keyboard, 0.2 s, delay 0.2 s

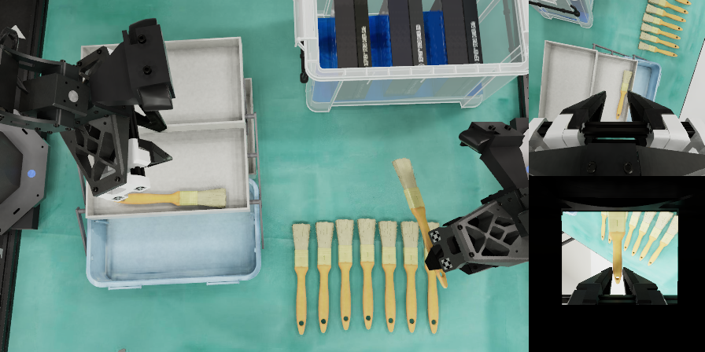R 200 623 12, -49 83 -26, 83 54 16, 13. L -132 550 145, 46 89 0, 22 -12 -97, 35. Camera 799, -2 98 18, 100 2 0

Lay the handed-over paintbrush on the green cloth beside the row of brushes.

R> d13 f16 s12 i1 e2 l6 x13 L> a8 f5 i1 e2 j5
